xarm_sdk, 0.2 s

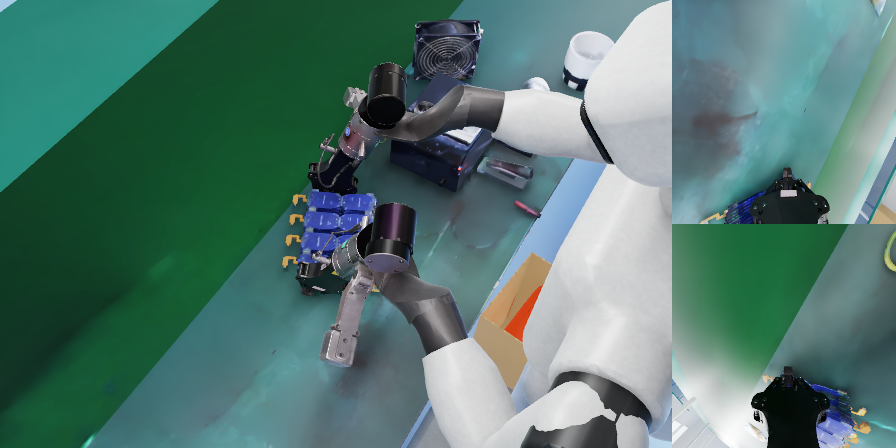R 511 -131 10, 30 29 -91, -82 -40 -41, 0. L 425 31 11, 49 10 -87, 77 42 48, 0. Camera 55 505 1040, 32 -48 -82, -84 -55 -1
right.set_servo_cartesian([511.2, -131.5, 10.2, -155.9, 6.9, -61.0])
right.set_gripper_position(0)
left.set_servo_cartesian([425.5, 31.2, 10.7, 150.8, 7.5, 114.8])
left.set_gripper_position(0)

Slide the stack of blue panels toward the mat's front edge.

right.set_servo_cartesian([500.7, -106.2, 9.2, -155.9, 8.5, -59.5])
left.set_servo_cartesian([424.3, 30.0, 12.7, 151.2, 8.1, 114.2])
